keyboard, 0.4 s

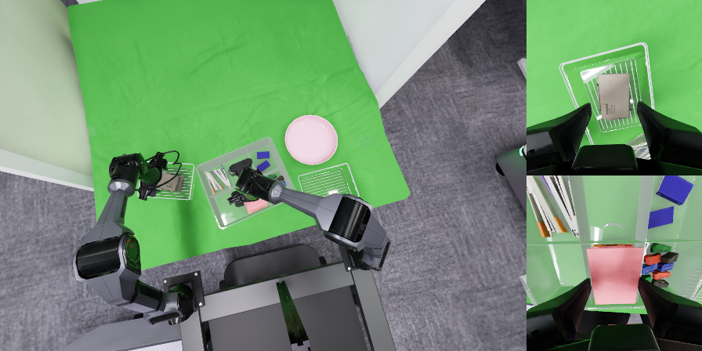R -34 811 117, 0 100 0, 92 0 40, 75. L -370 818 171, -7 100 3, 28 0 96, 73. Camera 884, 0 97 22, 100 0 0

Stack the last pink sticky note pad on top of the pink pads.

R> f10 s2 x8 L> x1
